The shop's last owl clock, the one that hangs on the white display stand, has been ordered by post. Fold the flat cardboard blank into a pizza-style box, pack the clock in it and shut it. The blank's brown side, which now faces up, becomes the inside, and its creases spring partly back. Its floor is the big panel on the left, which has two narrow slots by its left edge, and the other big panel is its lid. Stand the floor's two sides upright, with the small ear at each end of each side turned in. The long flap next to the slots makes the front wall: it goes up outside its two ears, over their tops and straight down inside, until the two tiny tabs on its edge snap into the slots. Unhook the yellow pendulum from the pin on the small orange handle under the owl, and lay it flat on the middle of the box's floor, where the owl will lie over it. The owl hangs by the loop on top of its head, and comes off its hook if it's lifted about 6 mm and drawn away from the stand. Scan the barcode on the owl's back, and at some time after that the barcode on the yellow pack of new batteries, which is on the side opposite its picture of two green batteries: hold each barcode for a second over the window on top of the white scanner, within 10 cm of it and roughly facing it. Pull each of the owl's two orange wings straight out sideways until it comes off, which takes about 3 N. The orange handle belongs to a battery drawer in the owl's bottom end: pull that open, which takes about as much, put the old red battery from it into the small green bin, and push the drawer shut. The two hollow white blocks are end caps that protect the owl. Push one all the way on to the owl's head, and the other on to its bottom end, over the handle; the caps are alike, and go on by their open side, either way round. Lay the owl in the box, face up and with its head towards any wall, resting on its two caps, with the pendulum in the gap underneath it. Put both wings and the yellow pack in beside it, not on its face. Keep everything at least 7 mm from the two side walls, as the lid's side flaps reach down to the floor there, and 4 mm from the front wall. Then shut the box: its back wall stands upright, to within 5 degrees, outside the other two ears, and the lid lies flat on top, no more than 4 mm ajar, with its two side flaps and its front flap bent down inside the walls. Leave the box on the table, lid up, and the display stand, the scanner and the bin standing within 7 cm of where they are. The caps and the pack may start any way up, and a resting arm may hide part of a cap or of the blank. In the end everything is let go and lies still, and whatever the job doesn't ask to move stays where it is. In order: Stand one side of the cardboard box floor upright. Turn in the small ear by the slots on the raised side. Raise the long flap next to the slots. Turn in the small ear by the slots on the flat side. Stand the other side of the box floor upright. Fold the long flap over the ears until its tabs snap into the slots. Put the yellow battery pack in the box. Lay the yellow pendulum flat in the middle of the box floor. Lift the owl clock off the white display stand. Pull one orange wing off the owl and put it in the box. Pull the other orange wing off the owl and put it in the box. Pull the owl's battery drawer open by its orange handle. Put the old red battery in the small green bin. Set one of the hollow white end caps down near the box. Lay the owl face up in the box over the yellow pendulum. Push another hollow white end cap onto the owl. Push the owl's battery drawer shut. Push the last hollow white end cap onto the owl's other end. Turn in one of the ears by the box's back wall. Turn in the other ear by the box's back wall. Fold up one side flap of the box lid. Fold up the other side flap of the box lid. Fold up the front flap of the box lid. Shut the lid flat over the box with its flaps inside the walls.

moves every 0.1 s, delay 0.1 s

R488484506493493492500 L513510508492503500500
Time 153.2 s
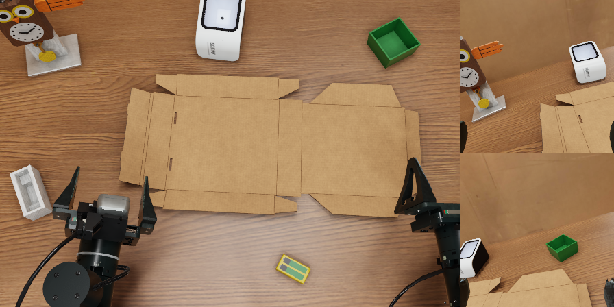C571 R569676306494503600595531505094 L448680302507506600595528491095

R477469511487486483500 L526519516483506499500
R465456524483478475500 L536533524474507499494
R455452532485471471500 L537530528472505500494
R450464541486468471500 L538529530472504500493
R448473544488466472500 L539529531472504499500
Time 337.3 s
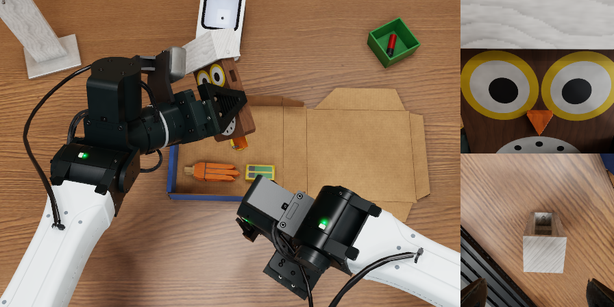C571 R517695274495600500556503583070 L492668325574547548560421485077

R506507501500501494500 L508501494500506499490
R504506500500500496500 L506502495500505499490
R503504500 L504502497500503499490
R501502500 L502502498
L501502499
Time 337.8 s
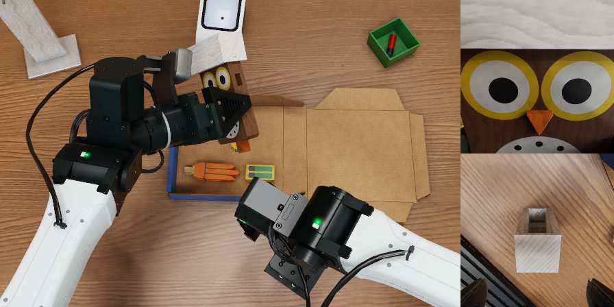C571 R519697274500600501557500582070 L494668324577546545558421481077

L500502500
L499503500
L499503500
L499502500
L499503500
L499503499
L499503499
L499503499
L499503499
L499503499
L499502500
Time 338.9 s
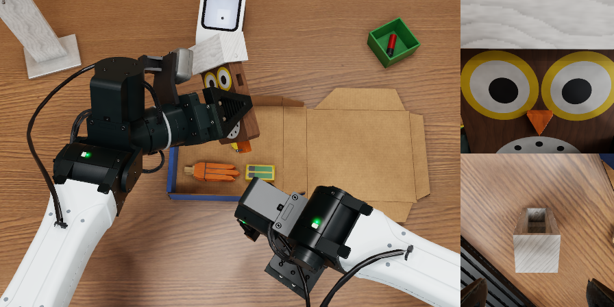C571 R519697274500600501557500582070 L494668324577546545558421480077

hold
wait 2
R499510501500501500500
R498519502
R500520501
R502519500
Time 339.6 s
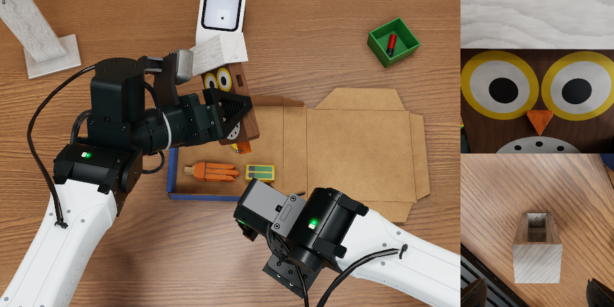C571 R518701274500600500557500582070 L494668323577546545558421481077

R501516501
R501516501
R502512500
R502510500
R501509500
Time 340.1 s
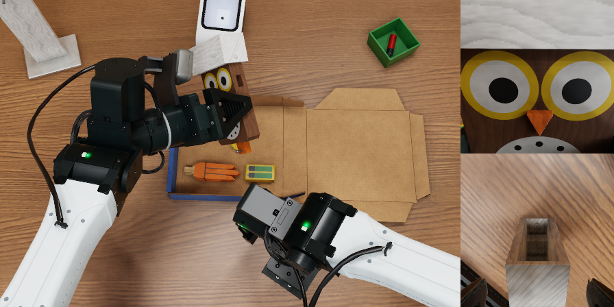C571 R518706274500600500557500582070 L494668323577546545558421481077

R501510500
R501511500
R501511500
R502508500
R502505500
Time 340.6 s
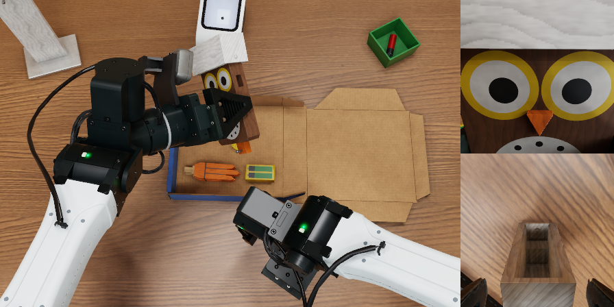C571 R518710274500600500557500582070 L494668323577546545558421481077

R501502500
hold
R501502501
R501502501
hold
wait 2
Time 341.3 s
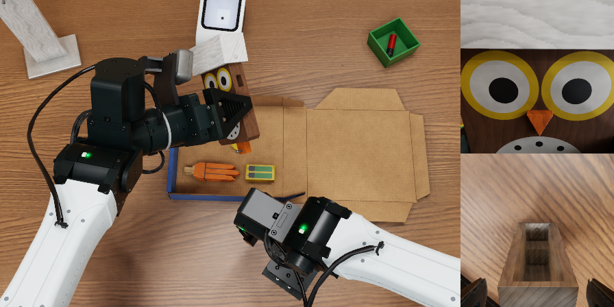C571 R518710274500600500557500582070 L494668323577546545558421481077

hold
R500500501500501500463
R500500501500501500463
R500500500500501500483
R500500500500501500493
R500500500500501500493
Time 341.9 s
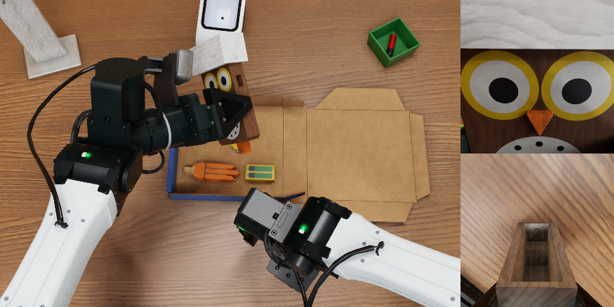C571 R518710274500600500557499582040 L494668323577546545558421481077

R500500500500500500493
R497483502501500502490
R494467504501500503490
R492455506502501505504
R489450507504501508500
R487452511504508515490
R485453516503514522490
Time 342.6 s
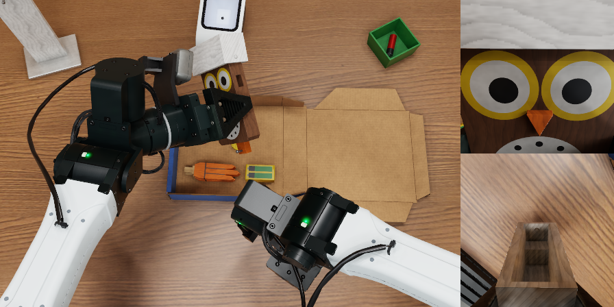C571 R518699275499600501559500581040 L494668323577546545558421481077

R480454523503523532504
R475454525502527539500
R473454525501529542490
R477458520498528540490
R481465519495521530504
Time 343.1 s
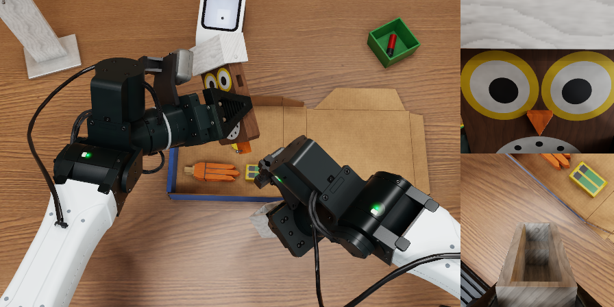C571 R509684289455588518577528557040 L494668323577546545558421481077

R486470519494515521500
R487474522496507513490
R485472527498503509490
R487475520500500506504
R491480509501498505500
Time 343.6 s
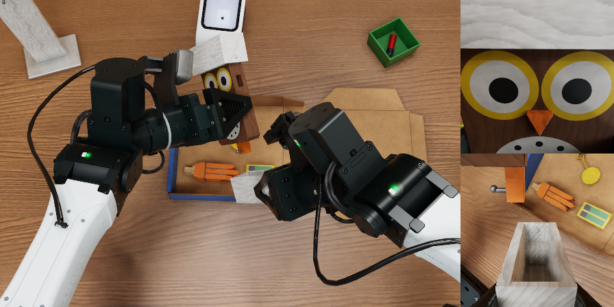C571 R505677299446581521580543542040 L494668323577546545558421481077

R495484501502497504490
R496485501502497504490
R496485501502498504504
R496486501502498503500
R496488501502498503490
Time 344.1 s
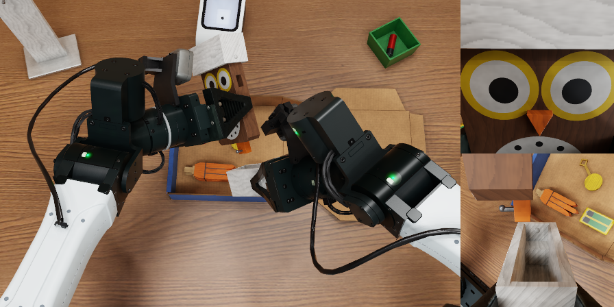C571 R504676299444580520579544543040 L494668323577546545558421481077

R498492500502498502490
R499496499501499501504
R500497500
R500497500501500500490
R501498500
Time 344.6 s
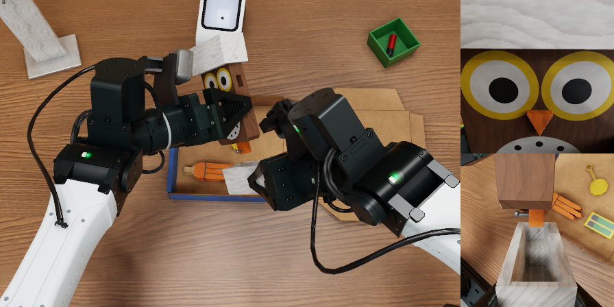C571 R503674299443579520578545544040 L494668323577546545558421481077

R501498500501500500504
hold
R501499500500500500490
R499498502
R498496505500500501504
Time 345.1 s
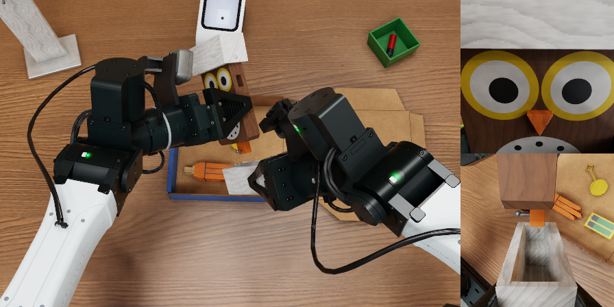C571 R503674299443579520578545545040 L494668323577546545558421481077

R497496505
R496499506499500500490
R495501506
R495503506497500499504
R497506504497500499500
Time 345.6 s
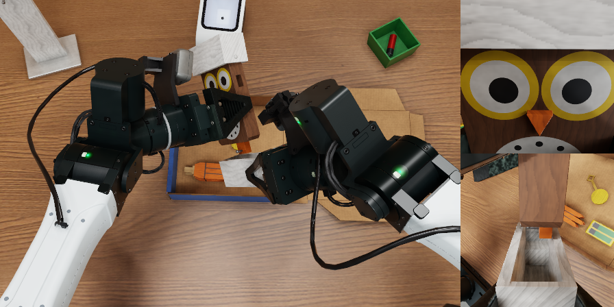C571 R502670301441578522577545545040 L494668323577546545558421481077

R498507502497500499490
R498507501
R498507501497499499504
R498507501
R498506501498500499490
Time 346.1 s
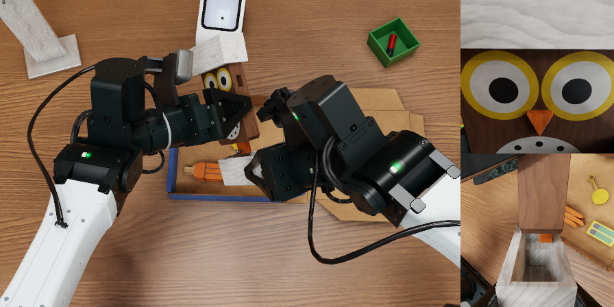C571 R502671302442579520577546544040 L494668323577546545558421481077

R499504500
R499502500500500500504
hold
R500501500500500500490
R499500503
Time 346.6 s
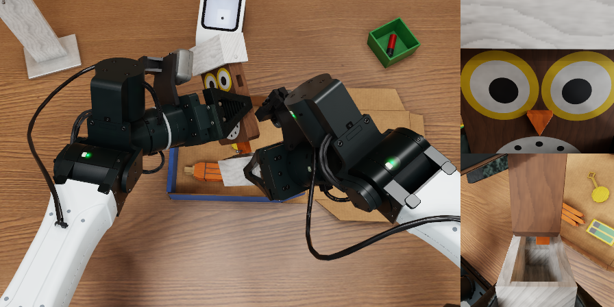C571 R502672302442579519577546544040 L494668323577546545558421481077

R498498505500500500504
R497497507
R498495508500500501490
R498495508
R498495508500500500504
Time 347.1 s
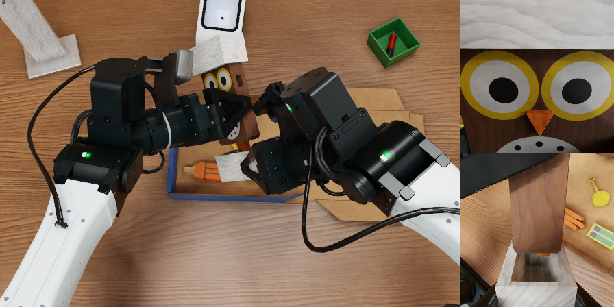C571 R501671304442579519577546544040 L494668323577546545558421481077

R499496505
R500497503500500500490
R501498501
R501499501500500500504
hold
